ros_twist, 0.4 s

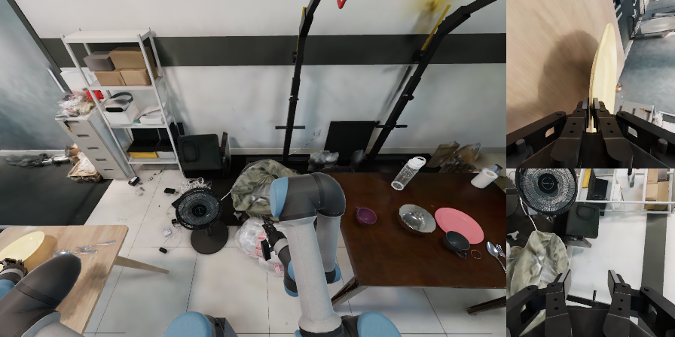R 433 28 174, 85 40 -34, 30 14 94, 45. L 275 1150 86, 54 64 -54, 35 42 84, 5. Camera -49 71 1048, 69 1 -72, 0 -100 -1

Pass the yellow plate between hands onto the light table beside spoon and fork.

right_twist: {linear: {x: 0.000, y: 0.000, z: 0.000}, angular: {x: 0.00, y: 0.00, z: 0.00}}
right_gripper: {position: 0.045}
left_twist: {linear: {x: 0.008, y: 0.010, z: -0.062}, angular: {x: -0.09, y: 0.06, z: 0.01}}
left_gripper: {position: 0.000}
